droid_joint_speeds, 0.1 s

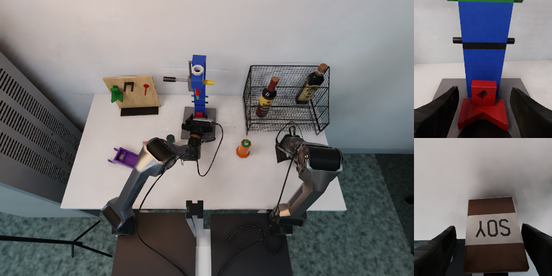R joints -7 105 -39 -62 43 -44, 253 -455 39, 1 -62 -79, 100 0 1, 79. L joints -44 135 -66 -43 -57 14, 468 20 57, 96 -12 -24, -12 -99 -1, 60. Camera -110 0 965, 46 -2 -89, 0 -100 2

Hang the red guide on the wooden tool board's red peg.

[0.00, 0.00, 0.00, 0.00, 0.00, 0.00, 0.20, 0.03, 0.05, -0.08, 0.02, 0.03, 0.01, 0.40]
